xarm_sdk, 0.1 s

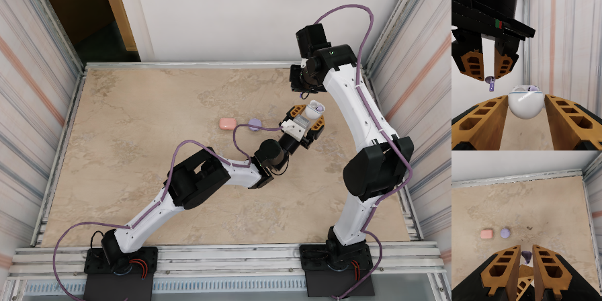R 435 -218 252, 50 -5 -87, -11 -99 -1, 15. L 362 -243 213, 70 -62 36, -67 -74 1, 49. Camera -177 17 950, 49 -1 -87, -2 -100 1
right.set_servo_cartesian([434.9, -217.9, 252.1, -179.6, -30.0, -6.3])
right.set_gripper_position(137)
left.set_servo_cartesian([362.5, -243.5, 212.6, 1.4, -69.2, 136.5])
left.set_gripper_position(450)

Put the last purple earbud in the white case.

right.set_servo_cartesian([425.5, -226.2, 252.0, -180.8, -30.0, -6.1])
right.set_gripper_position(97)
left.set_servo_cartesian([381.7, -228.4, 208.7, 2.2, -69.8, 139.4])
left.set_gripper_position(57)
